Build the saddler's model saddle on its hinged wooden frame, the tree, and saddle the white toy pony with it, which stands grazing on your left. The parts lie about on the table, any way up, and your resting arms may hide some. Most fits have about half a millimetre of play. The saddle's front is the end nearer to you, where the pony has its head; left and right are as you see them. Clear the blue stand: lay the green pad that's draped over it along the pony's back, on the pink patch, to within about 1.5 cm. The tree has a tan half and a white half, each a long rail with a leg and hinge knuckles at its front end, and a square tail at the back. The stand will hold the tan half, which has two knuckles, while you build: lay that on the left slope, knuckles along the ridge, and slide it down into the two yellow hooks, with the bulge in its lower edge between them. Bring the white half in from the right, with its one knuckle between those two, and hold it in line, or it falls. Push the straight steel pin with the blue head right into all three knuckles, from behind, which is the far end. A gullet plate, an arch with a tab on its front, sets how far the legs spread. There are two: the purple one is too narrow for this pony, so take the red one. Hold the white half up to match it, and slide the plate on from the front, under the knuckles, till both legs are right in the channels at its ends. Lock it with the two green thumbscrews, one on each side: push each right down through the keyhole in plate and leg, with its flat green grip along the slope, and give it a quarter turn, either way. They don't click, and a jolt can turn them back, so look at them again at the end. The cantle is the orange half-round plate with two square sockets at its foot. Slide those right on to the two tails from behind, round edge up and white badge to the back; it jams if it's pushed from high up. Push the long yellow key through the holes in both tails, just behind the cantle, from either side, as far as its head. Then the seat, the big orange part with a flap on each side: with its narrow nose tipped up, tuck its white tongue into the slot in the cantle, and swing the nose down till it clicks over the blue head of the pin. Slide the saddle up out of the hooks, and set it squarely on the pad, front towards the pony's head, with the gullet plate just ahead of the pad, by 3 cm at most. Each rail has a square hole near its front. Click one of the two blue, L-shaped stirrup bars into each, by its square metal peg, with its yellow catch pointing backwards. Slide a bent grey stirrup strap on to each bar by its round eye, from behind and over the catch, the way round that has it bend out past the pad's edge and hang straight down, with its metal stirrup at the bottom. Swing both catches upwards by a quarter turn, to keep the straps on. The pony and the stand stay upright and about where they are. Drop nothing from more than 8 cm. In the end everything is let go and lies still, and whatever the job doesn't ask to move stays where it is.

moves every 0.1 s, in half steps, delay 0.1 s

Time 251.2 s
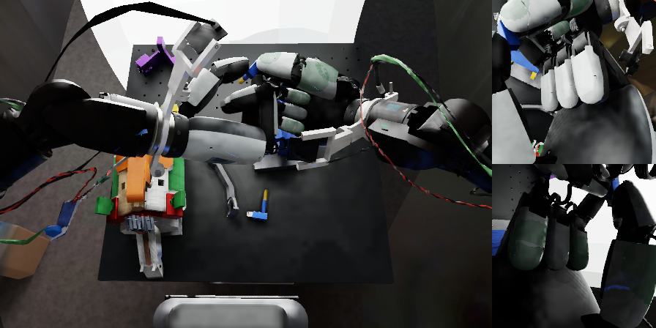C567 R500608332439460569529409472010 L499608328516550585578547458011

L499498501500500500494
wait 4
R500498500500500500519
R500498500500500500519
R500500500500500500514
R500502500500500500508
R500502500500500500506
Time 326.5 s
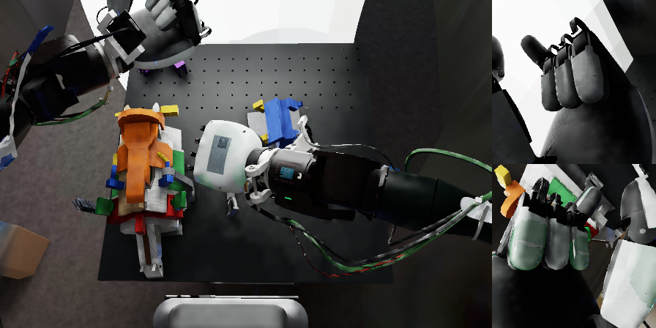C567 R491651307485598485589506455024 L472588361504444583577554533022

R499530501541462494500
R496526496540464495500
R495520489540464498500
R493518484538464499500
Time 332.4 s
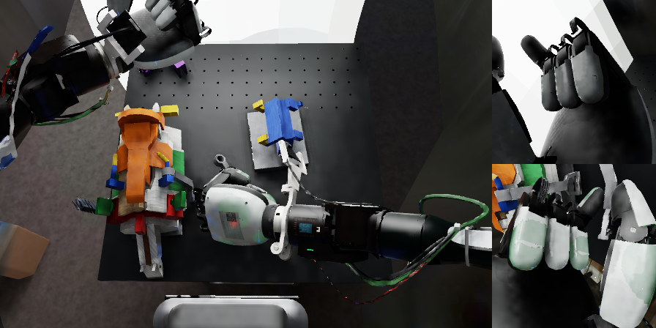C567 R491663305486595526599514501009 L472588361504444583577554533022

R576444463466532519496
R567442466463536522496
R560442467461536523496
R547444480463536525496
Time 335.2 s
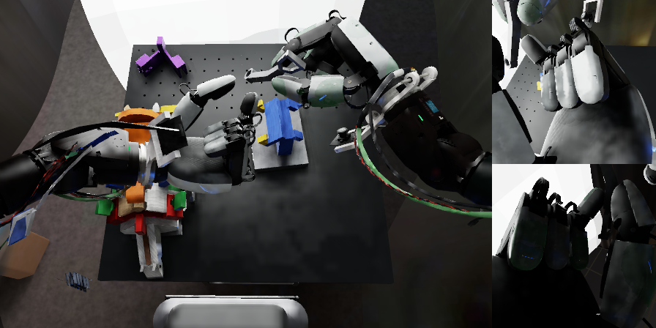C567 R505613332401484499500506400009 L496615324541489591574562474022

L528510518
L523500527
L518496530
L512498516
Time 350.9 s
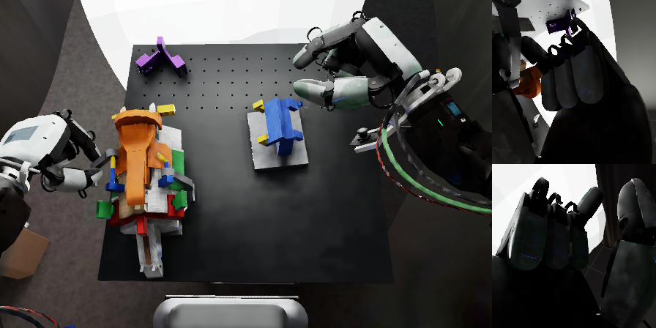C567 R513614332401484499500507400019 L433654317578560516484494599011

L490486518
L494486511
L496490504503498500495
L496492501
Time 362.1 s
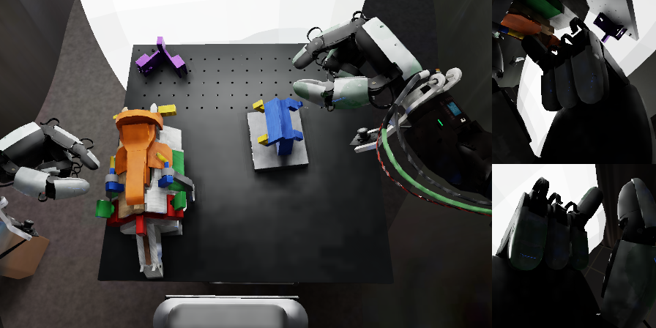C567 R513614332401484499500507400019 L434645309597479490516529594024

L521500499
L514494500
L508492500
L508492500
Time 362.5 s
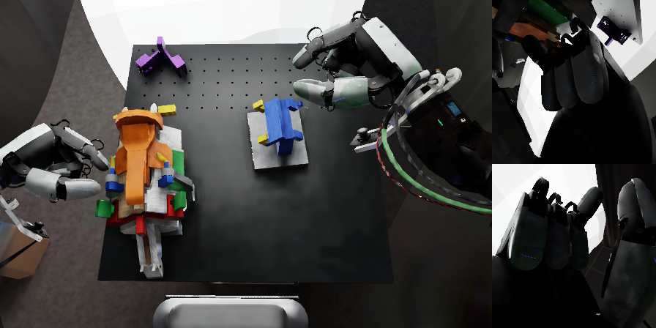C567 R513614332401484499500507400019 L438645309597478490516529594024

L508492500
L508492503
L508492503
L508492503
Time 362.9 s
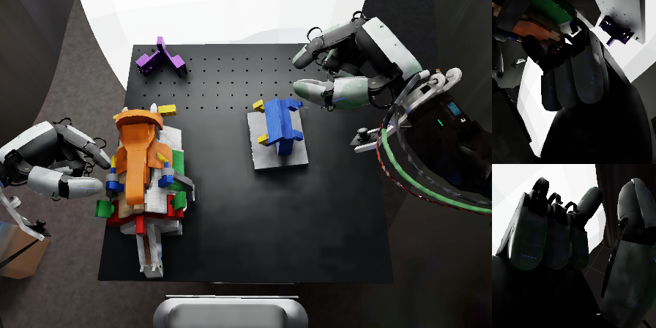C567 R513614332401484499500507400019 L439644309597479490516530594024

L508492500
L508490500
L509488497
L511488495
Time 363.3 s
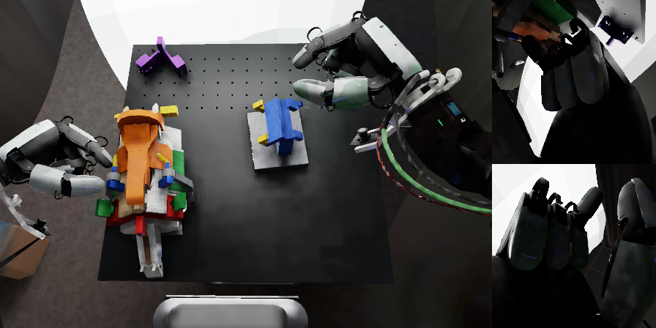C567 R513614332401484499500507400019 L440644309598481491515530594024

L511488495
L513488493
L513488490
L513490488
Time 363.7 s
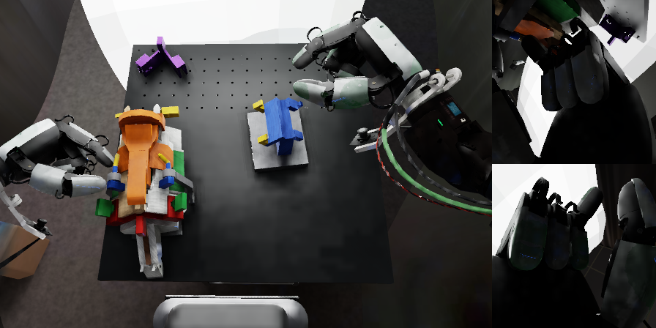C567 R513614332401484499500507400019 L441642309598481492514530594024

L512492486
L510492485
L509494486
L507496487
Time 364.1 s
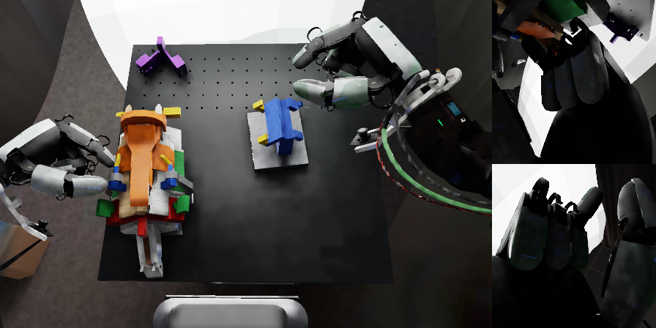C567 R513614332401484499500507400019 L442641308598481492514529595024

L506498489
L506498489
L506500497
L504500504
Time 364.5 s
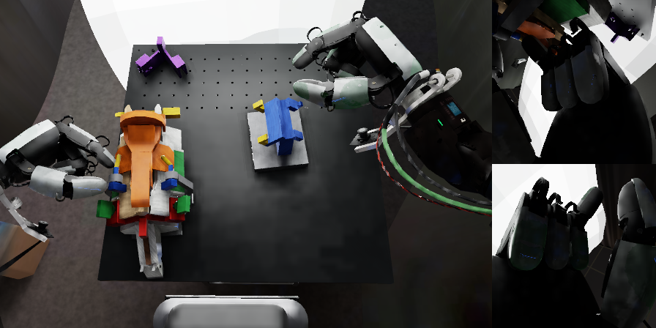C567 R513614332401484499500507400019 L442641308598480492514529595024

L503502509
L503502514
L493498513
L486494508
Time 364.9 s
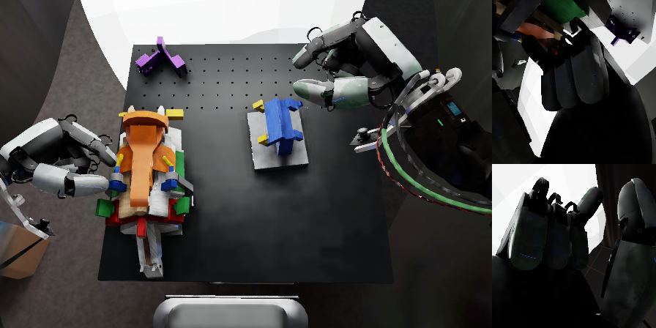C567 R513614332401484499500507400019 L442641309597480490516530594025

L480494505
L486498503
L486500503
L486500503
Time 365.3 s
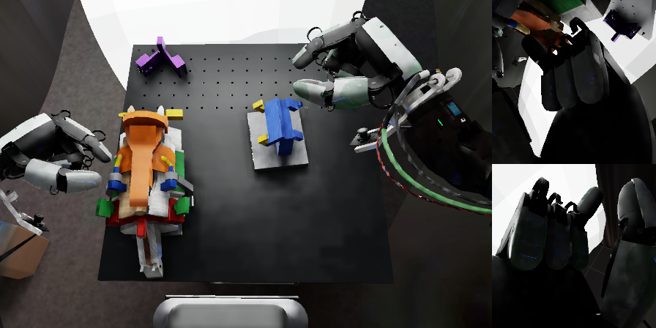C567 R513614332401484499500507400019 L440640310597478490517529594025

L484500504
L484500504
L486500503
L492502500
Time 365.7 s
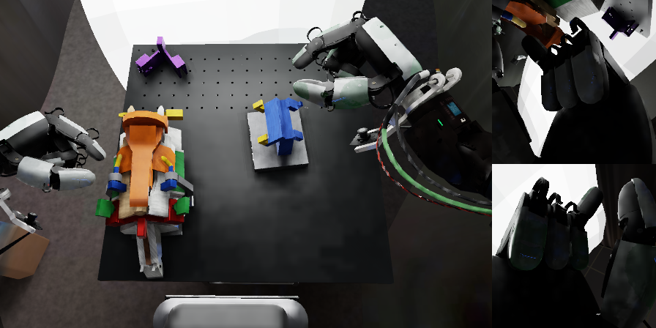C567 R513614332401484499500507400019 L438639310597478490517529594025

L497502500
hold
hold
R513506499497498500505
R527514496497496500505
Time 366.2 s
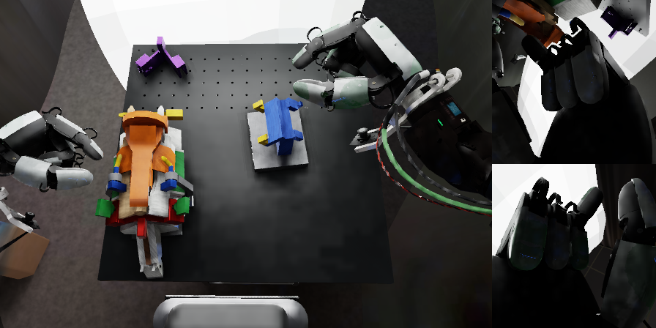C567 R513614332401483499500506400019 L437639311597479490516529594025

R492532491492490497505
R448546486485482495505
R409552474479474495506
R383560462476468495506
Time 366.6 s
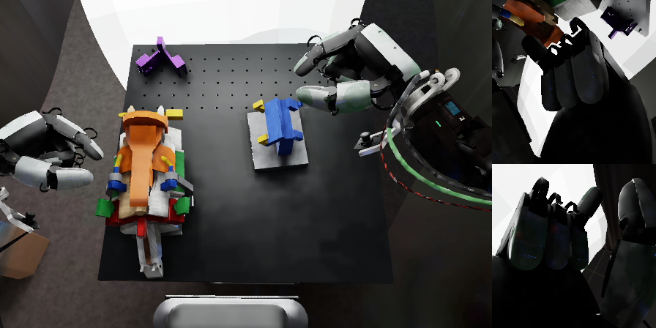C567 R512620331401485494506499400020 L437639311597479490516529594025

R375558456475466497507
R375558454475468494506
R379556452478470491506
R381550448478470491505
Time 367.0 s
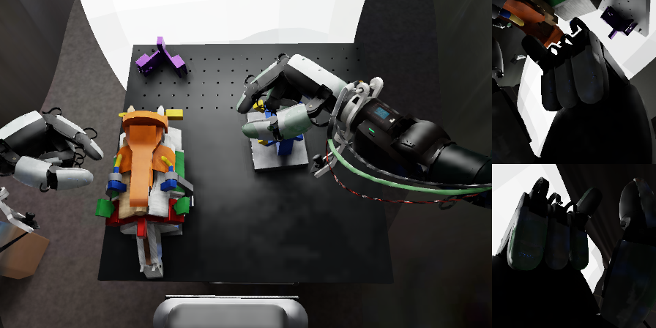C567 R492631323404486477525481405022 L437639311597479490516529594025

R395542451485476493505
R409534457489482494505
R434520463490490498505
R455512471496494501500
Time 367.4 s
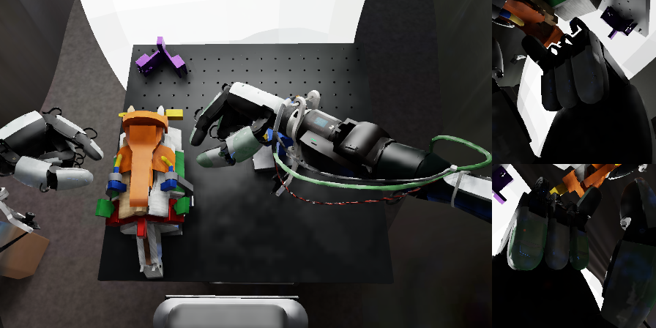C567 R475640315407489465536470412023 L437639311597479490516529594025

R471502481496498504500
R480502488
R489502491
R494502494
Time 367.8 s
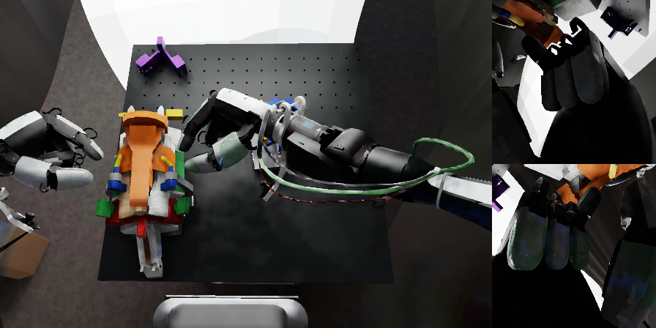C567 R471641314407488466536470412024 L437639311597479490516529594025

R494500494
R496500496
R497500497
hold
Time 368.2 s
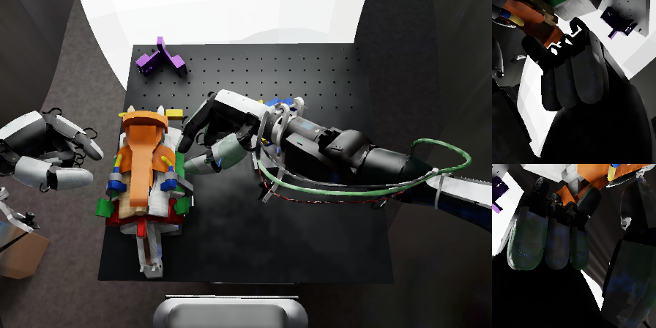C567 R471641314407488466536470412024 L437639311597479490516529594025

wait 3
R492504497
R485510495
R478512491
R475512488
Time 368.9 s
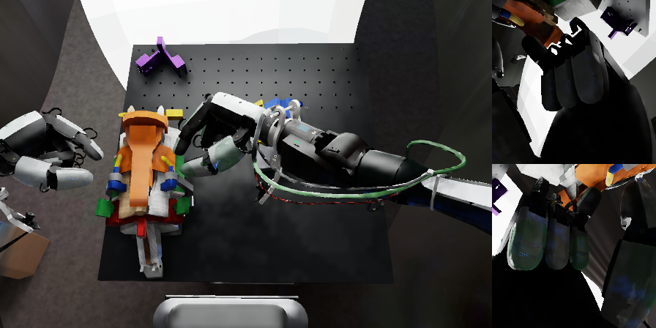C567 R469642313407488465537470412024 L437639311597479490516529594025

R480502485
R488494487
R493490490
R495490489
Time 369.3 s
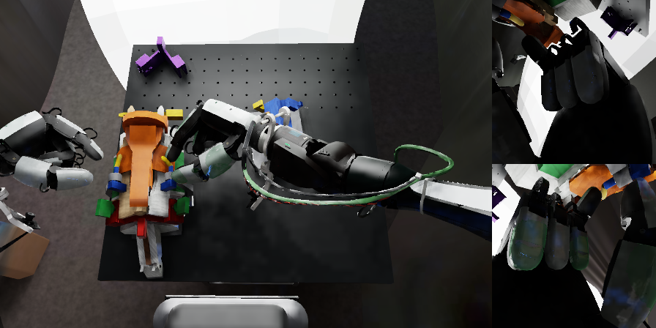C567 R466643311407488465537469412024 L437639311597479490516529594025

R495490489
R493490490
R493490490
R493492487
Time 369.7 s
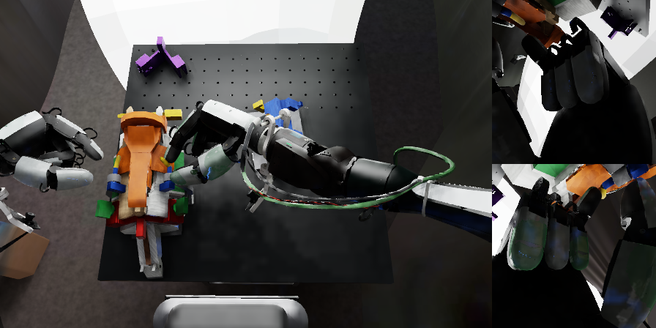C567 R466642310407488466536470412024 L437639311597479490516529594025

R493492487
R495492486
R495496486
R496500487
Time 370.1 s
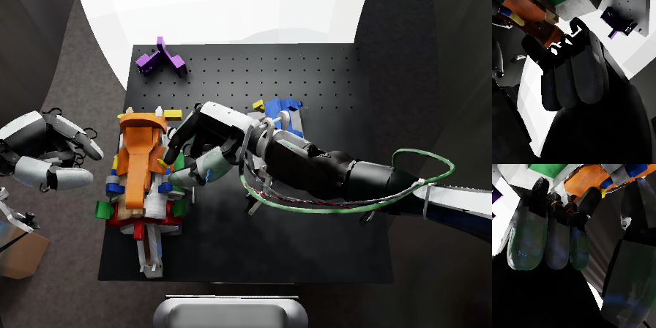C567 R466641309407489466536470412024 L437639311597479490516529594025

R497500489
R497500491
R496498498
R494498506
